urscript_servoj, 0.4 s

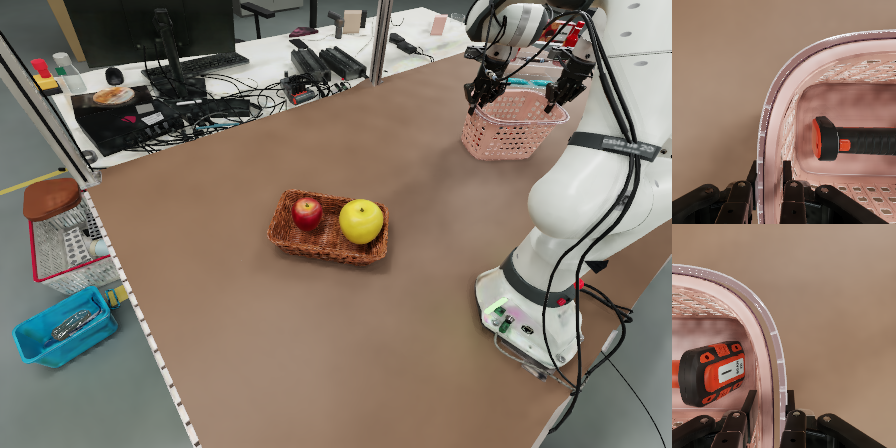R joints -18 -2 68 -143 1 142 77, 311 -173 151, 1 0 -100, -50 -87 -1, 26. L joints -23 27 -24 -105 14 128 -24, 457 81 149, -1 1 -100, -49 -87 0, 21. Camera 2 1096 671, 48 -46 -75, -63 -77 8
servoj([-0.3223, -0.0278, 1.1845, -2.4897, 0.0136, 2.4812, 1.3463]) # right
rq_move(181) # right
servoj([-0.4092, 0.4700, -0.4105, -1.8372, 0.2366, 2.2405, -0.4174]) # left
rq_move(194) # left

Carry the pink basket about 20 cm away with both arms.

servoj([-0.3272, -0.0062, 1.1860, -2.4915, -0.0215, 2.4918, 1.3623]) # right
rq_move(81) # right
servoj([-0.4068, 0.4601, -0.4102, -1.8634, 0.2389, 2.2662, -0.4209]) # left
rq_move(83) # left
